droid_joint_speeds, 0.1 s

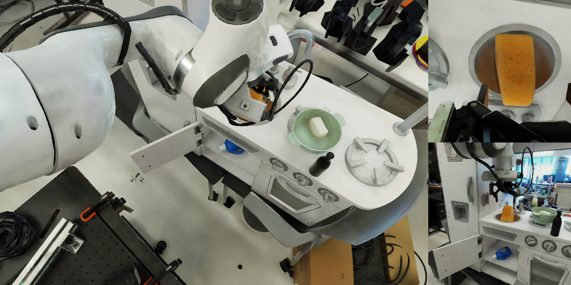R joints -2 36 4 -87 3 139 -20, 784 29 362, 30 8 -95, -34 94 -3, 89. Camera 435 -208 937, 29 30 -91, 72 -70 0

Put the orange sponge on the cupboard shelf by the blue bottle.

[-0.03, 0.00, 0.02, 0.00, 0.07, 0.00, -0.07, 0.00]
